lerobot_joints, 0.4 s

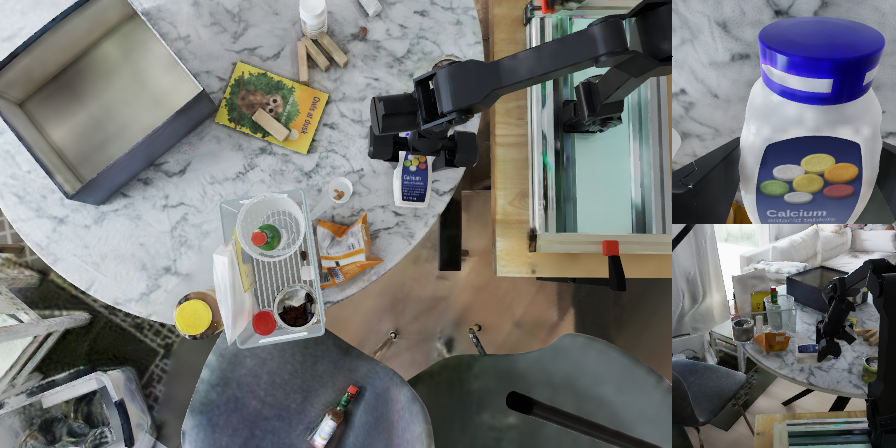R joints 10 103 69 -48 -17 104, 333 113 58, 8 32 -94, -100 6 -7, 62. Camera 471 292 944, 0 -8 -100, -100 -2 0
{"j1.pos": 10.2, "j2.pos": 102.7, "j3.pos": 68.8, "j4.pos": -48.1, "j5.pos": -17.3, "j6.pos": 104.0, "grip.pos": 72}

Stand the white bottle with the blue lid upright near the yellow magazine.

{"j1.pos": 12.7, "j2.pos": 92.3, "j3.pos": 63.9, "j4.pos": -37.6, "j5.pos": -5.0, "j6.pos": 79.3, "grip.pos": 25}
